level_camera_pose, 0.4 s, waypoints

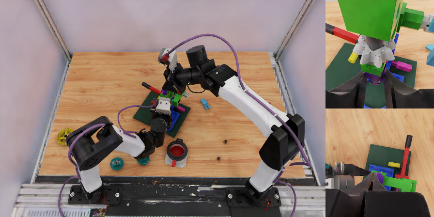R -7 685 508, -82 50 27, 32 0 95, 0. L -7 837 511, 18 11 98, 98 0 -18, 25. Camera 954, -2 86 52, 100 2 0
R498671377418550527532500595000 L498709378518511598598500482025

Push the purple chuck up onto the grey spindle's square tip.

R499671377419551527532500595000 L498710378518513598598502482040
